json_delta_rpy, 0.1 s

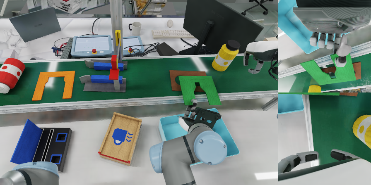R 657 -521 319, 0 0 -100, 100 3 0, 22, tips -26 100 205, -24 140 209, -33 93 138, -54 91 136, -77 93 132. L 548 -281 209, 96 -26 8, 8 -4 -100, 3, tips 4 119 189, 7 138 191, 21 107 130, 41 110 127, 63 116 119. Camera 182 11 825, 56 -6 -83, -4 -100 5

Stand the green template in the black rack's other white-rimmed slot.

{"right": {"grip": 0.26}, "left": {"position": {"x": 1.2, "y": 1.3, "z": 1.0}, "rotation": {"roll": -0.9, "pitch": 0.2, "yaw": 0.2}, "grip": 0.00}}
